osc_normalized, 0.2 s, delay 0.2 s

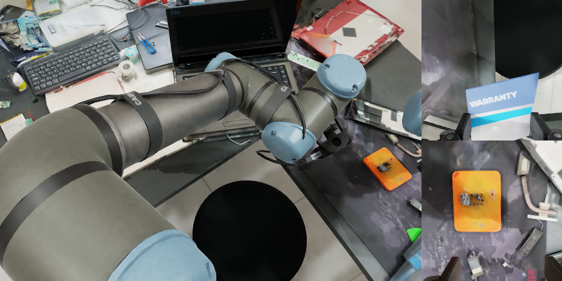R 371 -533 110, 0 1 -100, 52 -85 0, 87. L 420 -197 102, 11 7 -99, -53 85 0, 64. Camera 3 -8 866, 48 0 -88, 2 -100 1

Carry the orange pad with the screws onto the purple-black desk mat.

[-0.062, -0.169, 0.179, 0.000, 0.000, 0.000, -1.00, -0.055, -0.241, -0.096, 0.000, 0.000, 0.000, 0.46]
